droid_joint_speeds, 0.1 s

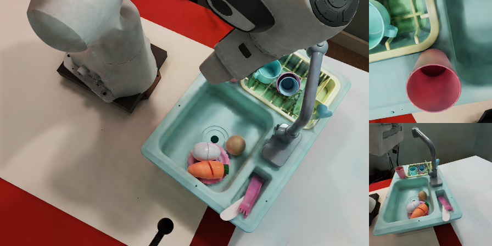R joints 4 -34 6 -170 17 117 64, 230 73 233, -33 15 -93, -36 -93 -2, 58. Camera 300 -257 828, -14 25 -96, 87 49 0

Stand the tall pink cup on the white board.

[0.02, 0.22, 0.02, -0.09, 0.07, 0.31, -0.06, 0.24]
